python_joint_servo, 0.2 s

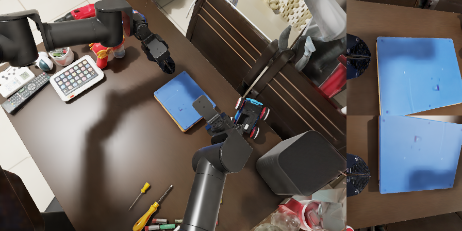R joints -44 -21 55 -66 16 20 49, 573 -63 57, 30 41 -86, 95 -2 32, 0. L joints -46 30 -49 -56 -17 1 -57, 574 194 60, 22 -40 -89, -96 4 -26, 0. Camera 268 -214 964, 20 26 -94, 79 -62 0
right.servo_j([-0.770, -0.367, 0.958, -1.159, 0.283, 0.353, 0.849])
right.gripper.move(0.000)
left.servo_j([-0.795, 0.531, -0.857, -0.982, -0.296, 0.010, -0.999])
left.gripper.move(0.000)

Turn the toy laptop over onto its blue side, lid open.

right.servo_j([-0.808, -0.302, 0.986, -1.011, 0.304, 0.280, 0.813])
left.servo_j([-0.833, 0.462, -0.871, -0.832, -0.310, -0.022, -0.962])
